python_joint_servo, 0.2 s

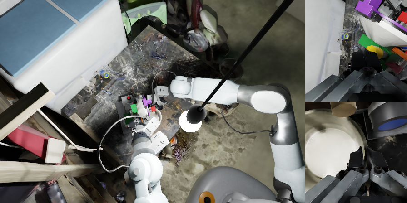R joints 65 57 -125 72 108 -25 -28, 673 -249 52, 39 32 -86, 63 -78 0, 6. L joints 107 75 -90 -76 -69 20 30, 654 -127 330, 54 -54 -64, -75 4 -66, 0. Camera 483 17 1099, 17 -28 -94, -85 -53 0
right.servo_j([1.128, 0.991, -2.190, 1.258, 1.882, -0.437, -0.482])
right.gripper.move(0.006)
left.servo_j([1.866, 1.307, -1.567, -1.318, -1.203, 0.351, 0.530])
left.gripper.move(0.000)

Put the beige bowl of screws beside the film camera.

right.servo_j([1.120, 1.002, -2.205, 1.255, 1.890, -0.428, -0.481])
right.gripper.move(0.000)
